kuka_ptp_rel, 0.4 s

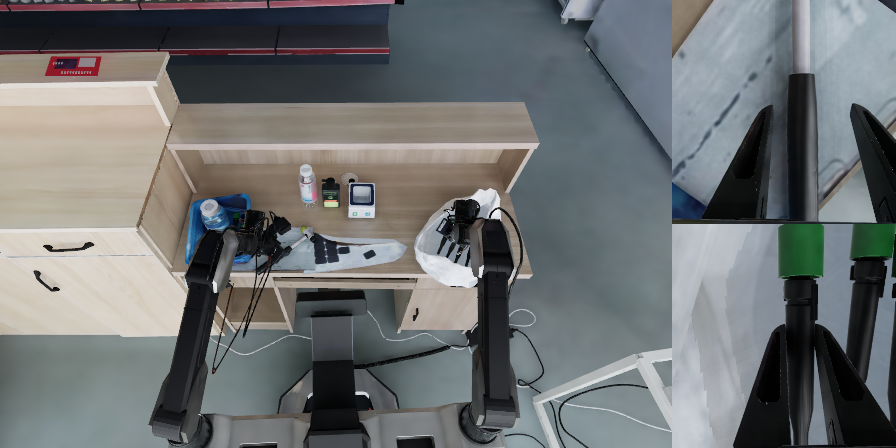R joints -6 150 -97 -4 2 29, 564 -393 49, 55 -2 -83, -47 -83 -29, 15. L joints -13 151 -100 3 -19 34, 523 160 54, 37 -44 -82, -78 -63 -1, 44. Camera -114 -12 1153, 55 0 -83, -3 -100 -2

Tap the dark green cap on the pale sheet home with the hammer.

R: PTP_REL {A1 4.53, A2 -7.02, A3 1.33, A4 5.04, A5 5.43, A6 -15.95}
R: GRIP(0.0)
L: PTP_REL {A1 -0.01, A2 3.20, A3 0.08, A4 -3.42, A5 -0.01, A6 0.01}
L: GRIP(45.1)
